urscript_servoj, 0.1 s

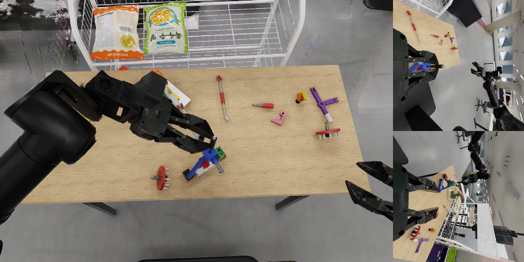R joints 64 -40 -43 -119 -47 -8 54, 303 -332 231, 64 73 -22, 75 -66 0, 46. L joints -39 41 -42 -115 25 36 -68, 382 -25 248, -19 -82 -54, -97 25 -4, 11. Camera 157 10 846, 38 -2 -92, -3 -100 0
servoj([1.1188, -0.7052, -0.7431, -2.0779, -0.8180, -0.1368, 0.9508]) # right
rq_move(131) # right
servoj([-0.6807, 0.7074, -0.7313, -2.0016, 0.4448, 0.6214, -1.1853]) # left
rq_move(225) # left

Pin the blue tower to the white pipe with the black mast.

rq_move(129) # right
servoj([-0.6731, 0.7074, -0.7375, -1.9906, 0.4383, 0.6061, -1.1868]) # left
rq_move(255) # left
